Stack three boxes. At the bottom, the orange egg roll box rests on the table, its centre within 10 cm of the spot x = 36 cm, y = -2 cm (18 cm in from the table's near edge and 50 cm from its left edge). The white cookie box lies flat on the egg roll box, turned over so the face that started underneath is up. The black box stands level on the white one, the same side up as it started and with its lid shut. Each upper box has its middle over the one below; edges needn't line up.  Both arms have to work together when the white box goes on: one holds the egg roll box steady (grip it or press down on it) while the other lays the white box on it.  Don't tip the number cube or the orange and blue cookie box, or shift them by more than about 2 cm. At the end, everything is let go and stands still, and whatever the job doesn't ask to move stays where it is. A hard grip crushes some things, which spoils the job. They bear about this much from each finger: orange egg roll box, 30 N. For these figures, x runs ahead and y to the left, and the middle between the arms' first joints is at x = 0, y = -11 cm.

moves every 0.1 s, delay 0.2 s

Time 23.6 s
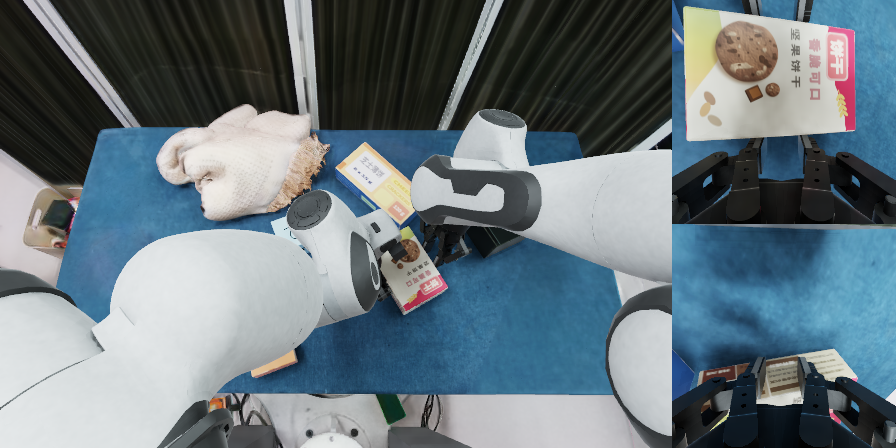C568 R548706314487593465545474415030e567565250 L522707300539592491543473414030e457563243

R482483489497503504500 L511478507
R481495488496503504500 L510489506
R480502488496503505500 L509495506
R481504489496503505500 L510497507
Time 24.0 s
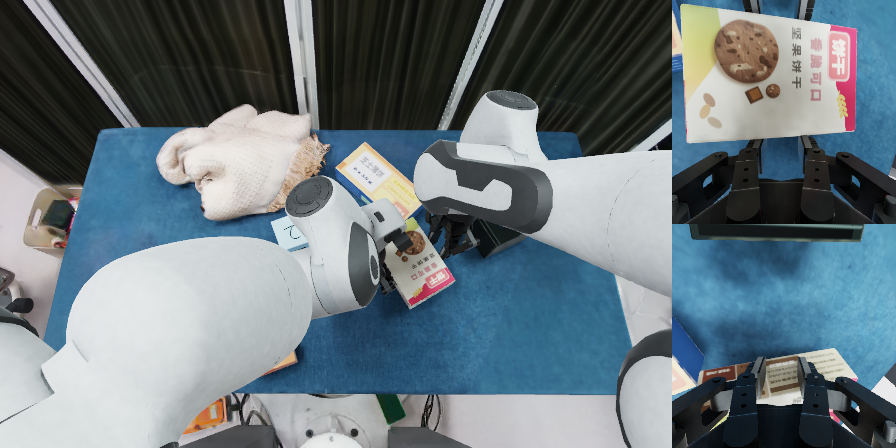C568 R549698315488594467545475414030e565561245 L522700301540591491543473414030e455560239

R481503490496503505500 L510496508
R481502491496503505500 L510496509
R481502491496503505500 L510496509
R481502491496502505500 L510496509
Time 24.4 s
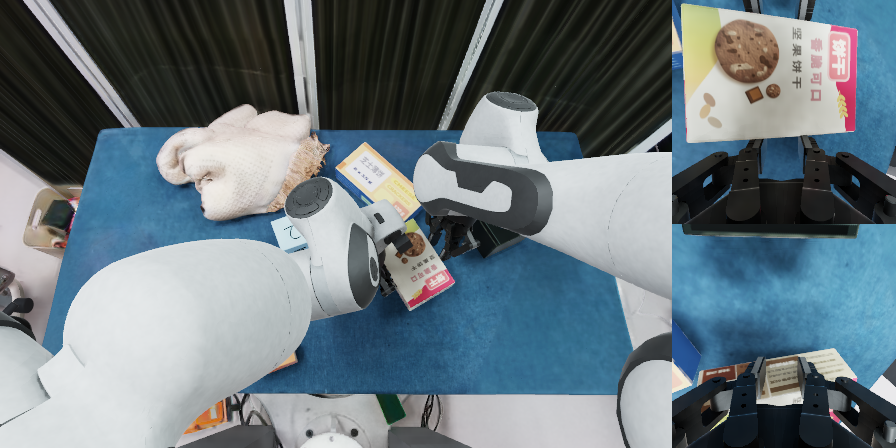C568 R549698314488593466545475414030e565561245 L522700300540591491542473414030e455560239

R484496493496502505500 L513489510
R487490494496502505500 L517481512
R493478496496502505500 L522469514
R498467499497502505500 L528459517
R504453504497502505500 L534448521
R508444506498501506500 L538441523
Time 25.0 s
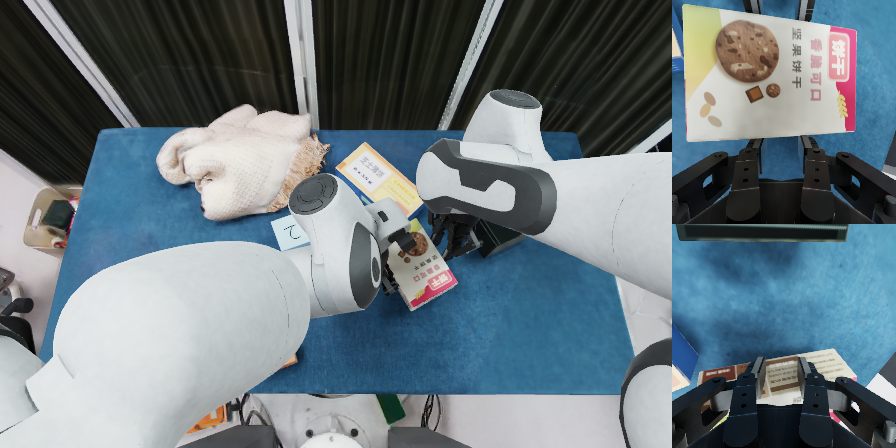C568 R552693314489593465543473414030e565559242 L525694300539592490542473414030e454558236

R512445509498501506500 L543442525
R515449511498501506500 L546446527502498501500
R519463513497501507500 L550460529502497501500
R522475515497501507500 L553473530502497501500
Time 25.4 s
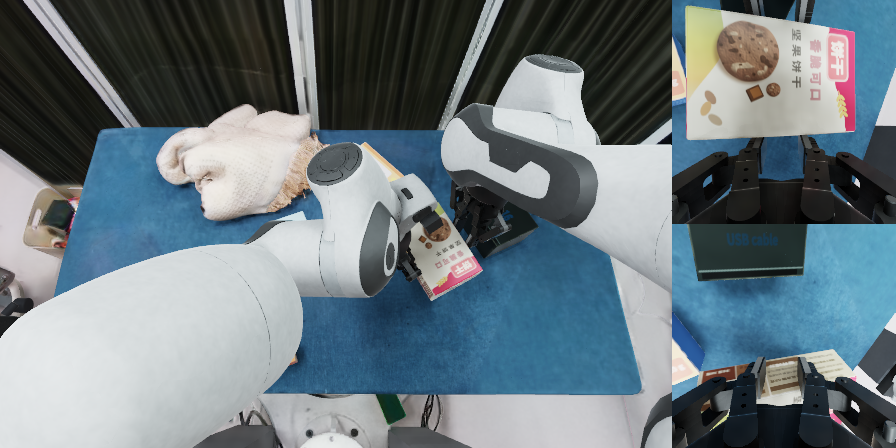C568 R561677317490593466543473414030e564556236 L534677304539591490542473413030e452556231

R516487513497501507500 L547486528501498501500
R518496514497500506500 L549497530
R521502518497500506500 L553506532
R522505519496499506500 L554510533501498502500
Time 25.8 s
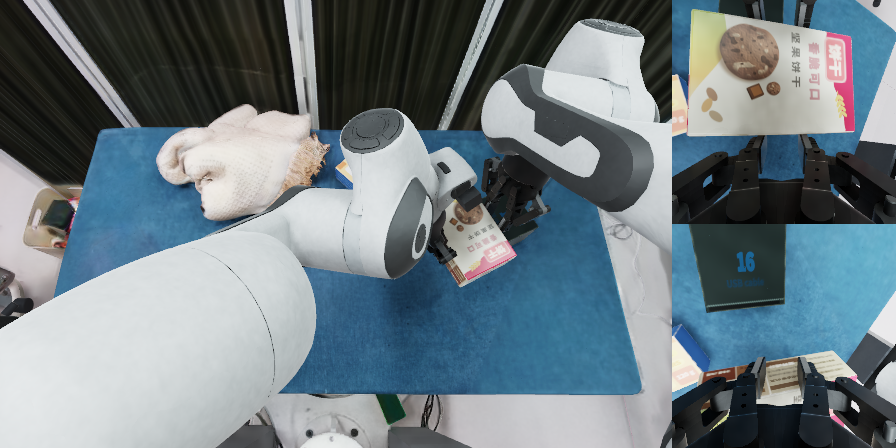C568 R572670320488594467542474413030e566556235 L544669307540591490542472413030e455557232

R527507521496499506500 L558511535501497502500
R529508523496499505500 L561511536501497502500
R526507522496499505500 L558510535502497502500
R528508523496499505500 L559511536502498501500
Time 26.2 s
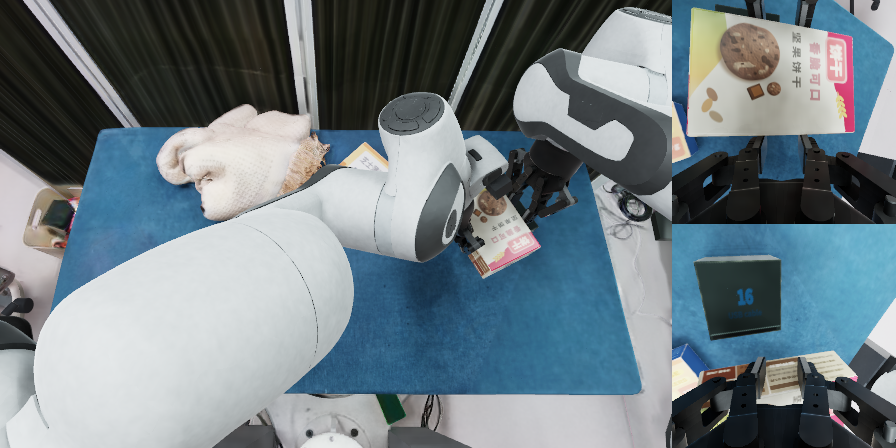C568 R582670324487594467542475413030e570558238 L554669311540591490542472414030e459561237

R529508523496499505500 L560511537502498501500
R524508521496499505500 L556511535502498501500
R520519519496499505500 L552522533502497501500
R516530517496499505500 L547532531502497501500
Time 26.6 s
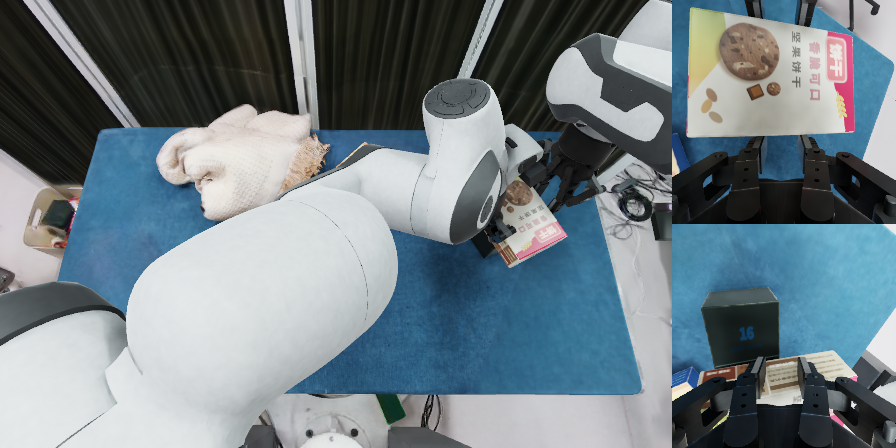C568 R595671329487594467541475413030e575562244 L568670316539591489541472413030e467568244

R506528513496498505500 L537531526502497501500
R497533510496498505500 L529535523503497501500
R491534508497499505500 L523534522503496501500
R489533506498499505500 L520531521504496501500
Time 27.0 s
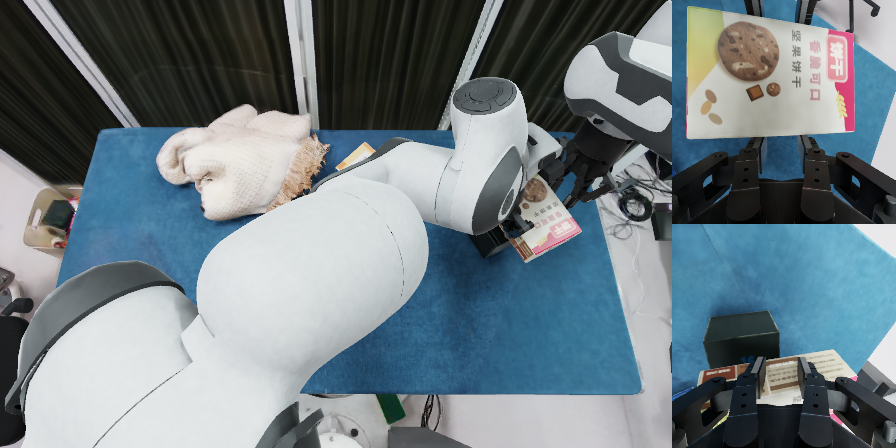C568 R601676331487593466542474413030e578566248 L574677318539591488541471414030e472574248

R489531505498499504500 L520528520505496500500
R489527504498499504500 L520524520505496500500
R489524503498499504500 L520521519505497499500
R489521503498499504500 L520518519505497499500
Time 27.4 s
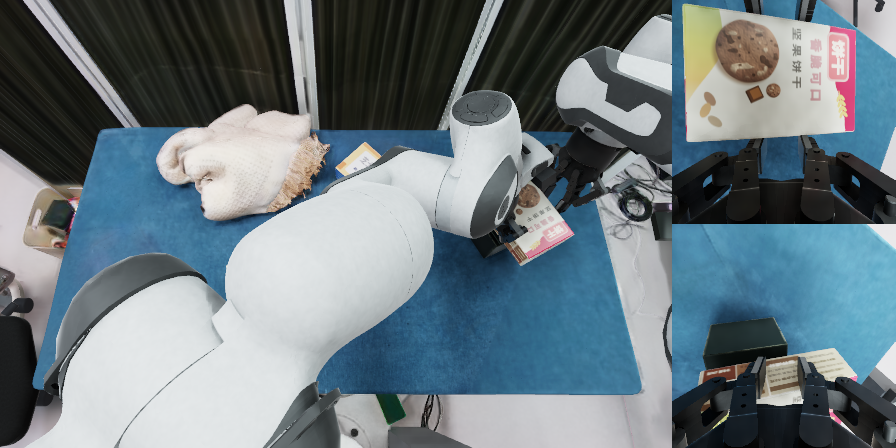C568 R601684332486593465542474413030e580569251 L574684319538592487542471414030e474578250

R490520502498499503500 L520517519505497499500
R490520502498499503500 L520516519505497499500
R490520502498499503500 L520516518505498499500
R490520501498499503500 L519516518505498499500
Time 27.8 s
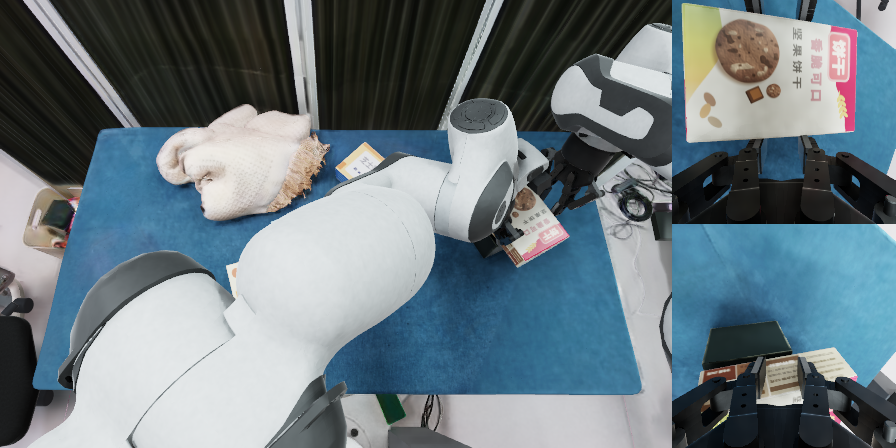C568 R601686332486593466542474413030e581570252 L574687319537592487543471414030e475579251

R489518501498499503500 L519514518505498499500
R488516501498499503500 L518514518505498499500
R488514501498499503500 L518514517505498499500
R488513501498499503500 L518514517505498499500
